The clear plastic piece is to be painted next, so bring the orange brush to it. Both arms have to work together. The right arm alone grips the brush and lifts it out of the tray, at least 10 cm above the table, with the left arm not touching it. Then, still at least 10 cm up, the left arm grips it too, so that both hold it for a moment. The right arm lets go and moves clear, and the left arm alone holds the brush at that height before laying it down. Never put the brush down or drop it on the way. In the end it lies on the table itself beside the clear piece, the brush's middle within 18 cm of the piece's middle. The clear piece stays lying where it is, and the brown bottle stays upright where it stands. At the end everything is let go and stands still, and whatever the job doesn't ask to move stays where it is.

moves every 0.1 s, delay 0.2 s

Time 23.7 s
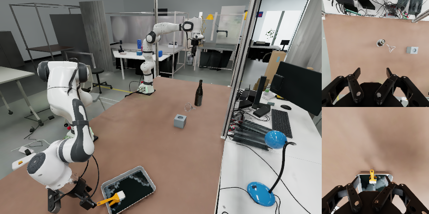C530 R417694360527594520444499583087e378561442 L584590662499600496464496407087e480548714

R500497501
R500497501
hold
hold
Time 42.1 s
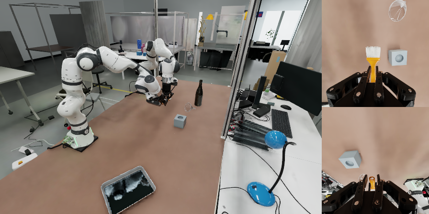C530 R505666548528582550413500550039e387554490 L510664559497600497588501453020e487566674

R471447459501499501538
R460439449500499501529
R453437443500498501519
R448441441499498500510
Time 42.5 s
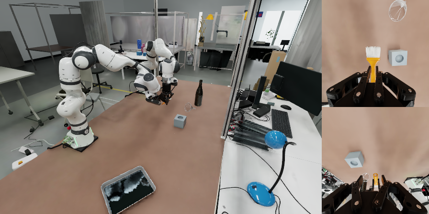C530 R504658541530581551414499551072e382552488 L510664559497600497588501453020e487566674

R446446440499497500500
R451458449498497500500
R458467459498497500500
R469481477498497500500
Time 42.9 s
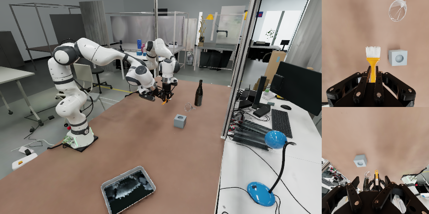C530 R494640523530581551415499552087e364546485 L510664559497600497588501453020e487566674

R478491490499496501500
R485497498499496501500
R490500499499496501500
R492499499499497500500
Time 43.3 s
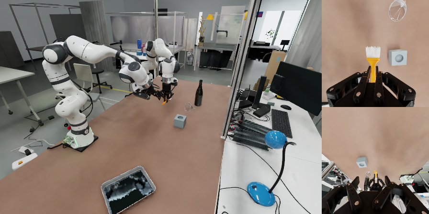C530 R488634515530581551415499552087e354545485 L510664559497600497588501453020e487566674

R492498499499497500500
R493498499
R495497498
R496497499
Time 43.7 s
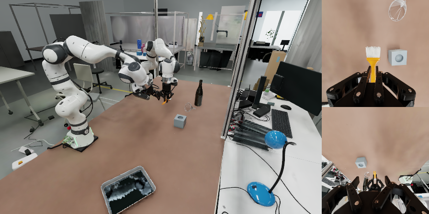C530 R487634515529581551414499551087e354545485 L510664559497600497588501453020e487566674

R498498499
hold
hold
hold
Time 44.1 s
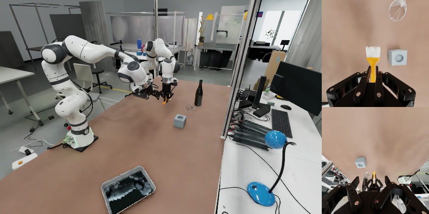C530 R485633514529581551413500550087e352545485 L510664559497600497588501453020e487566674

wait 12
L507499505500507500490
L513499511500513500490
L526500521500525500490
L535500530500534500490
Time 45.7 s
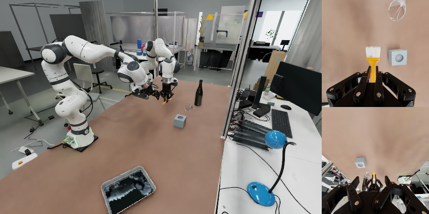C530 R485634514529581551413500550087e352545485 L511664559497600497586501449020e488566675

L541502536500539500490
L542503538500542500490
L539508537499543500490
L535513536499544500490
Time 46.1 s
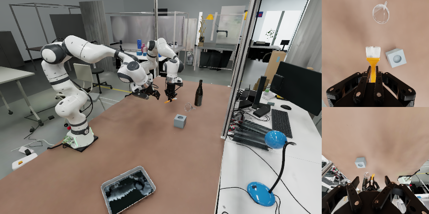C530 R485634514529581551413500550087e352545485 L522665567496600498567501426020e491565678

L531522533499544500490
L529528531500545500490
L525536526500545499490
L522542520500545499490
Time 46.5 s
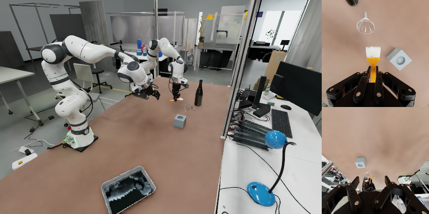C530 R485634514529581551413499550087e352545485 L534670577495600499529501404020e495565683

L517548514500545499490
L514553509500545500490
L512557506500542500490
L510560503499539501490
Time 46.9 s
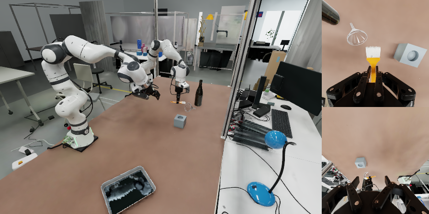C530 R485634514529581551413499550087e352545485 L541684585496600502479501402020e501568684

L508561501499527501490
L506560499499516501490
L505551498500508500490
L506542498500505499490
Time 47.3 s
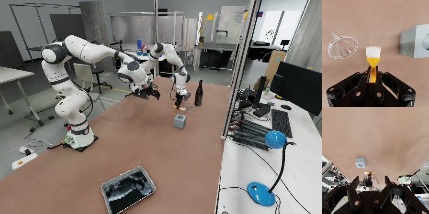C530 R485634514529581551413499550087e353545485 L543702587496600502451500413020e507574681

L507529497501503499490
L508519497501503498490
L508511496501503498490
L509506495501502498490
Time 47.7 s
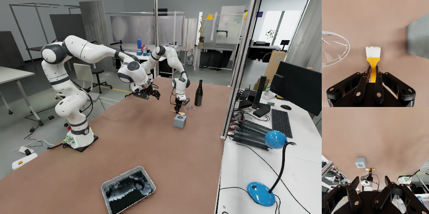C530 R486634514529581551413499550087e353545485 L542712587494600502449499414020e511579679

L509504494501502498490
L509504495501502498490
L508504495501502498490
L508505495501502498490
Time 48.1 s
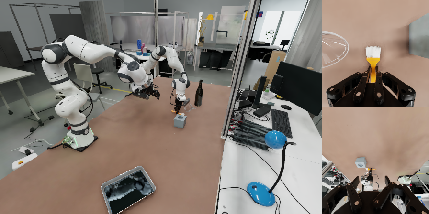C530 R486634514529581551413500550087e353545485 L543712587494600502448499414020e511580679

L506504496
L504504497
L502502499
L502501500
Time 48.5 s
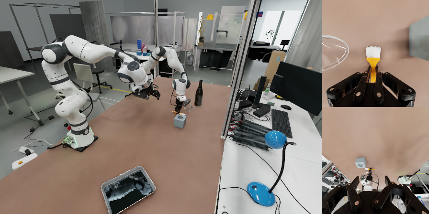C530 R486634514529581551413500550087e353545485 L544713586496600502447500415020e511581678

hold
L500499502
L499499502
L499499502
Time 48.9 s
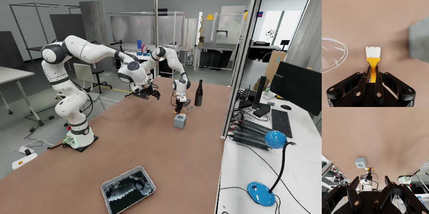C530 R486634514529581551413500550087e353545485 L545714586496600502447500415020e511582677

L499499502
L499499501
hold
hold
